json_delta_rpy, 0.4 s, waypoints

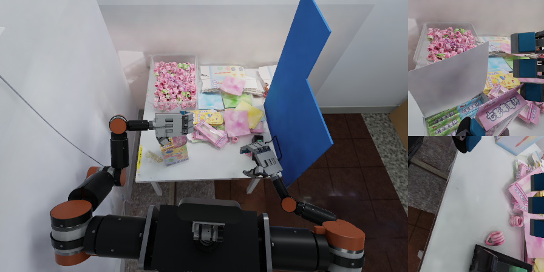R 422 -200 165, 5 37 -93, -99 14 0, 85, tips -100 -51 144, -129 -154 145, -99 -168 142, -74 -188 139. L 525 184 333, 68 24 -69, 52 -83 22, 55, tips -100 57 140, -113 138 143, -77 139 137, -47 148 130. Camera -85 13 1311, 50 2 -86, 6 -100 2

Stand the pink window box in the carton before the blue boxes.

{"right": {"position": {"x": 0.0, "y": 0.0, "z": 0.1}, "grip": 0.62, "thumb": {"thumb_x": 0.0, "thumb_y": -0.4, "thumb_z": -0.2}, "index": {"index_x": 0.2, "index_y": 0.3, "index_z": 0.0}, "middle": {"middle_x": 0.4, "middle_y": 0.6, "middle_z": 0.0}, "ring": {"ring_x": 0.4, "ring_y": 0.6, "ring_z": 0.0}}, "left": {"position": {"x": -4.1, "y": -2.4, "z": -63.6}, "rotation": {"roll": 0.5, "pitch": -1.1, "yaw": 0.0}, "thumb": {"thumb_x": 0.2, "thumb_y": -0.3, "thumb_z": 0.1}, "index": {"index_x": -0.3, "index_y": 0.5, "index_z": 0.1}, "middle": {"middle_x": -0.4, "middle_y": 0.6, "middle_z": 0.2}, "ring": {"ring_x": 0.2, "ring_y": -0.4, "ring_z": -0.2}}}
